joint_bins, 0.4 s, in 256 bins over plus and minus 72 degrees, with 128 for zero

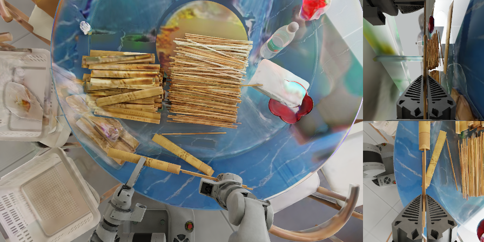R joints 90 -46 -152 -99 51 -37 60, 503 -324 149, 1 2 -100, 97 -23 1, 9. L joints 60 21 32 -120 81 12 -10, 571 -40 139, 90 -43 0, 0 0 -100, 11. Camera 667 -175 1007, 6 -1 -100, 1 -100 1

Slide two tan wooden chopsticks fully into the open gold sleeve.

125 132 132 129 131 125 126 15 128 128 128 128 128 128 128 14
